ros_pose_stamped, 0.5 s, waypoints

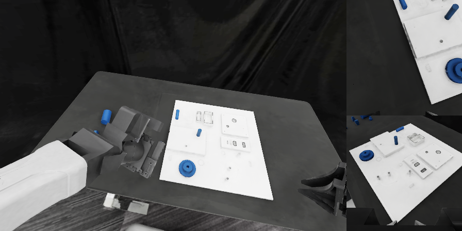R 287 -334 116, 48 64 -59, 79 -61 -2, 30. L 284 142 76, 46 -17 -87, -31 -95 2, 74. Camera 128 34 548, 61 6 -79, 17 -98 5
right_pose: {position: {x: 0.2870, y: -0.3344, z: 0.1162}, orientation: {x: -0.804, y: -0.387, z: -0.401, w: 0.207}}
right_gripper: {position: 0.0298}
left_pose: {position: {x: 0.2838, y: 0.1422, z: 0.0762}, orientation: {x: 0.956, y: -0.151, z: 0.247, w: 0.047}}
left_gripper: {position: 0.0740}

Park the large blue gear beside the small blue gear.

right_pose: {position: {x: 0.2870, y: -0.3344, z: 0.1164}, orientation: {x: -0.804, y: -0.388, z: -0.401, w: 0.206}}
left_pose: {position: {x: 0.3093, y: -0.0085, z: 0.0685}, orientation: {x: 0.902, y: -0.324, z: 0.269, w: 0.095}}
